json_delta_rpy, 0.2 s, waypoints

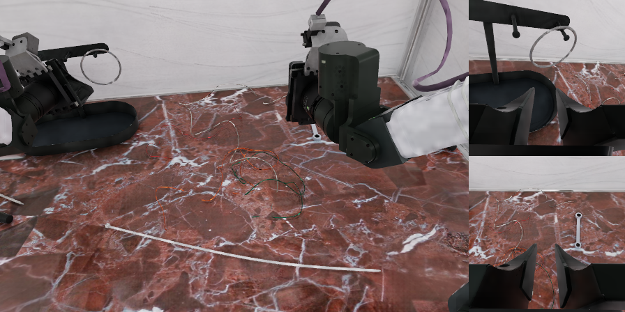R 403 -159 176, 98 8 -17, 8 -100 -4, 26. L 557 283 146, 95 -30 -7, -26 -91 31, 30. Camera -136 -1 522, 75 -5 -66, -10 -99 -4

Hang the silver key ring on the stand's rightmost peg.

{"right": {"position": {"x": -0.4, "y": -0.2, "z": -1.0}, "rotation": {"roll": 0.2, "pitch": -0.2, "yaw": -0.1}, "grip": 0.30}, "left": {"position": {"x": -18.5, "y": 2.5, "z": 26.0}, "rotation": {"roll": 0.2, "pitch": -2.8, "yaw": 0.2}}}
